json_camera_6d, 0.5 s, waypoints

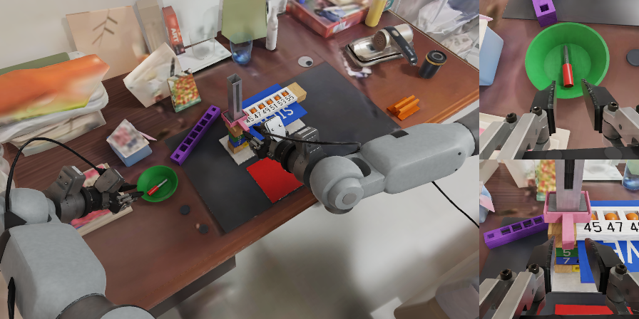R 28 -74 800, -49 -38 78, 83 -49 28, 32. L -269 82 814, 37 -3 93, 74 61 -28, 24. Camera 814, -1 -52 -86
{"right": {"position": [0.028, -0.074, 0.800], "rotation": [-0.275, -0.785, -0.555, 0.826, -0.489, 0.281], "gripper": 0.032}, "left": {"position": [-0.269, 0.082, 0.814], "rotation": [0.554, -0.793, -0.252, 0.743, 0.608, -0.279], "gripper": 0.024}}

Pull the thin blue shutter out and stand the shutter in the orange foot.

{"right": {"position": [0.161, -0.081, 0.822], "rotation": [-0.336, -0.466, -0.819, 0.568, -0.793, 0.218], "gripper": 0.032}, "left": {"position": [-0.269, 0.082, 0.814], "rotation": [0.554, -0.793, -0.252, 0.743, 0.608, -0.279], "gripper": 0.024}}
